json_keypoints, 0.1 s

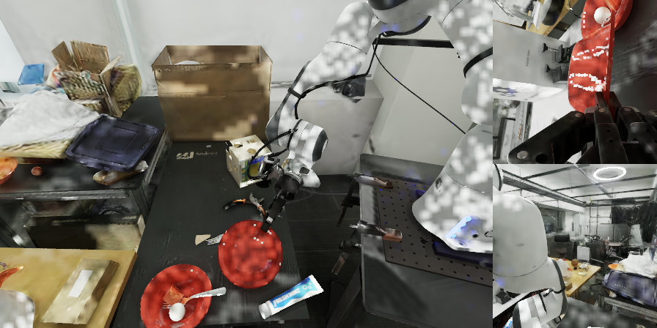R 429 106 136, 24 91 -34, 22 -40 -89, 7. Camera 342 545 725, 24 -74 -63, -95 -31 0
{"arm": {"points": [400.8, -2.6, 177.1, 426.5, 111.7, 147.7, 432.5, 101.0, 123.9]}}

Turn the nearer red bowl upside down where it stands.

{"arm": {"points": [409.0, -0.8, 151.9, 435.9, 112.2, 120.0, 434.2, 105.6, 101.2]}}
